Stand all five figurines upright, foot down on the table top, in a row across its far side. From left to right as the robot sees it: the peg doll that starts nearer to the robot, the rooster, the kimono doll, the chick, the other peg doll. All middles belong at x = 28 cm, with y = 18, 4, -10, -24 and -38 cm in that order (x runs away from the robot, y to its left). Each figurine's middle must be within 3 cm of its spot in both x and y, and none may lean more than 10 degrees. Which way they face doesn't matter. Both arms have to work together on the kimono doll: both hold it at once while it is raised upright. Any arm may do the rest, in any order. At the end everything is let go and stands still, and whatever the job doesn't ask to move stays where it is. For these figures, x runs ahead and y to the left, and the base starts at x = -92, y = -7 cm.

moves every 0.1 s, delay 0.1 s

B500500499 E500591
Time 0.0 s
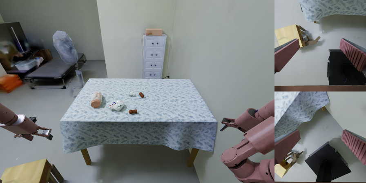C533 R609631348499595532574522437082e578604305 L389632347501595530600499502081e366607297 E500538

L499501498 E500591
L499501498 E500545
E500509
hold
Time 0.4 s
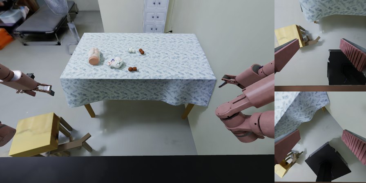C552 R610625347499595532574522437082e579598305 L390626346501595530600499502081e366601297 E500552

hold
B505500501
B510500502
B515499502
B518499503
B519499503
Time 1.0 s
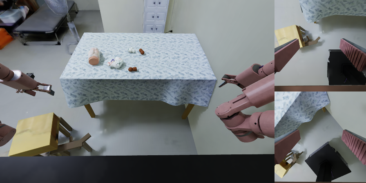C552 R606631346499595532574522437082e576604303 L387632344501595530600499502081e363607294 E500552

B519499503
B520499503
B520499504
B520499504
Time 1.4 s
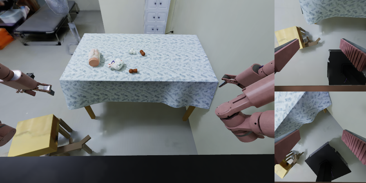C552 R611624348499595532574522437082e580597305 L391625346501595530600499502081e368600297 E500552

B519498504
B519498503
B519498503
B519498504
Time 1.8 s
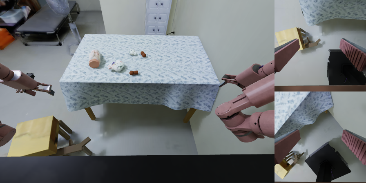C552 R608628349499595532574522437082e577601306 L388629347501595530600499502081e365604298 E500552

B520498504
B520498504
B520499503
B519499503
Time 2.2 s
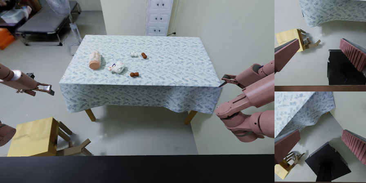C552 R609627349499595532574522437082e578600306 L389628347501595530600499502081e366603298 E500552

B519499503
B519499504
B519499504
B519498504
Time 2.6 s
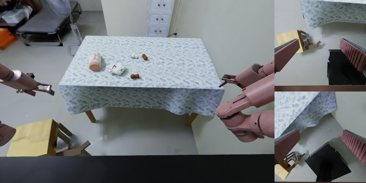C552 R608627350499595532574522437082e577599306 L388628347501595530600499503081e365602297 E500552

B519498503
B519498504
B520498504
B520499504
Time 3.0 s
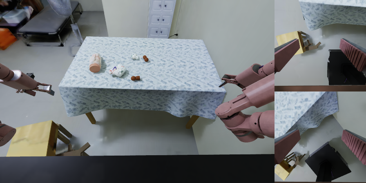C551 R605628350499595532574522437082e575601307 L386629348501595530600499502081e362604298 E500552

B520499504
B520499503
B519499503
B519499503
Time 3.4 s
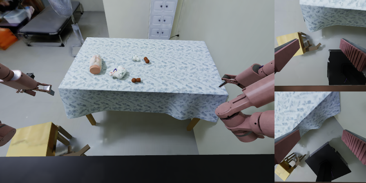C552 R607625350499595532574522436082e576597307 L387626351501595530600499501081e364600301 E500552

B519499503
B519499504
B519499504
B519499504
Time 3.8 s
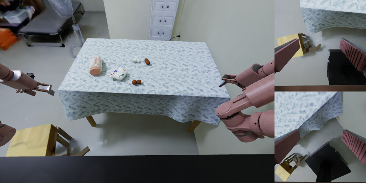C552 R609630348499595532574522436082e578603305 L389631347501595530600499502081e366606297 E500552

B519499504
B520499503
B520499503
B520499503
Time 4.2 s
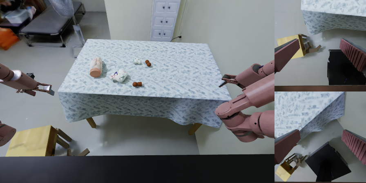C553 R607629345499595532574522437082e576602302 L387630343501595530600499503081e364605293 E500552

B520499503
B519499504
B519499504
B519499504
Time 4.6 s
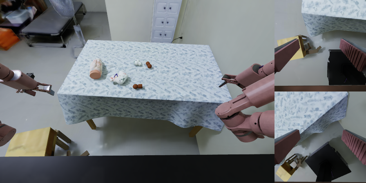C553 R607632345499595532574522436082e576605302 L387633344501595530600499502081e364608294 E500552

B519499503
B519499503
B519500503
B520500504
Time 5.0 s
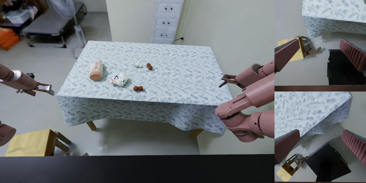C552 R610629352499595532575522437082e579602309 L390630349500595530600499503081e367605299 E500552

B520500504
B520500504
B520500504
B519500503
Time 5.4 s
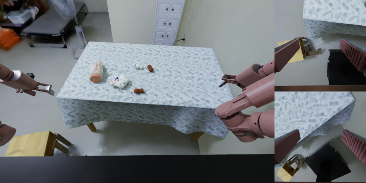C552 R609626346499595532574522436082e578599303 L389627345501595530600499502081e366602296 E500552

B519500503
B519500503
B519500504
B520500504
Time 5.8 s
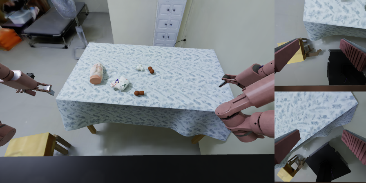C552 R605625349499595532574522437082e574597306 L385626347501595530600499502081e362600297 E500552

B520500504
B520500503
B519500503
B519500503
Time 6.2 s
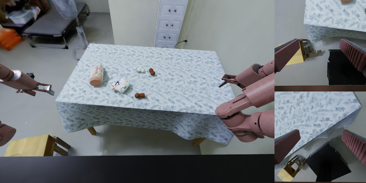C551 R611626350499595532574522437082e580599307 L391627348501595530600499502081e367602299 E500552

B519500504
B519500504
B520500504
B520500503
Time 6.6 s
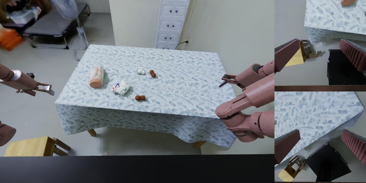C553 R609628346499595532575522437082e578601303 L389629343500595530600499503081e366604294 E500552

B520500503
B520501503
B519501504
B519501504
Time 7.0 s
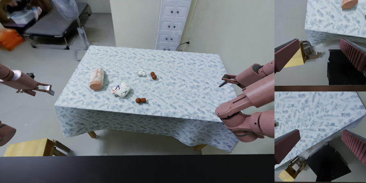C552 R609627350499595532574522437082e578600307 L389628348501595530600499503081e366603298 E500552

B519500504
B519500504
B520500503
B520500503
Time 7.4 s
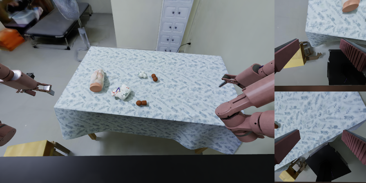C552 R610624347499595532574522437082e579597304 L390625344501595530600499503081e367600295 E500552

B520500503
B520500504
B519500504
B519500504
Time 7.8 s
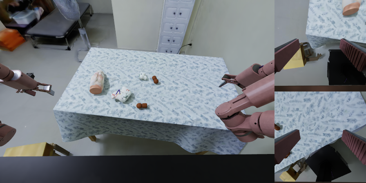C551 R606625351499595532574522437082e575598308 L386626349501595530600499502081e362601300 E500552

B519500504
B519500503
B520500503
B520500503
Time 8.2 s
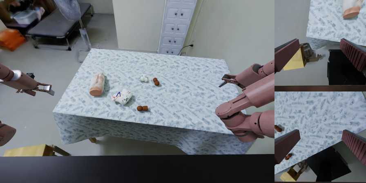C552 R606627349498595531575522438082e576600306 L387628344500595530600499504081e364603294 E500552

B520500504
B520500504
B519500504
B519500504
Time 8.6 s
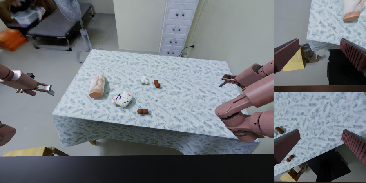C552 R608628350498595531575522438082e578601307 L388629344500595530600499504081e366604294 E500552

B519500503
B519500503
B520500504
B520500504
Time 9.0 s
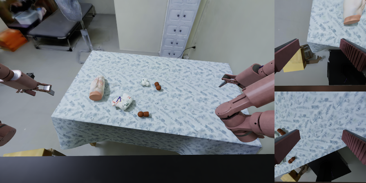C551 R608625351499595531575522437082e577598308 L388626347500595530600499503081e365601298 E500552

B520500504
B520500503
B519500503
B519500503
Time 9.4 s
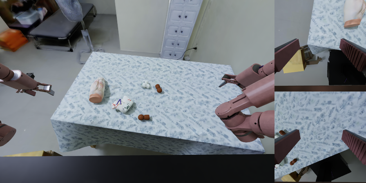C552 R609627347499595532574522436082e578600304 L389628346501595530600499502081e366603297 E500552

B519501504
B519501504
B520500504
B520500504
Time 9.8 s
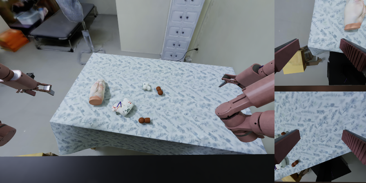C552 R610627350499595532575522437082e580600307 L390628347500595530600499503081e367603297 E500552

B520500503
B520500503
B519500503
B519500504
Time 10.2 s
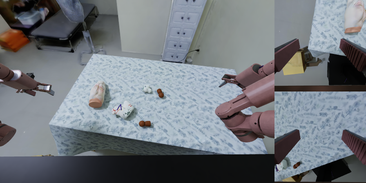C552 R610627344499595532574522437082e580599301 L390628342501595530600499503081e367602292 E500552

B519500504
B519500504
B520500503
B520500503
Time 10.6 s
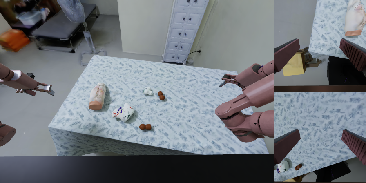C551 R604622349499595532574522437082e573594306 L384623347501595530600499503081e361597297 E500552

B520500503
B520500504
B519500504
B519500504
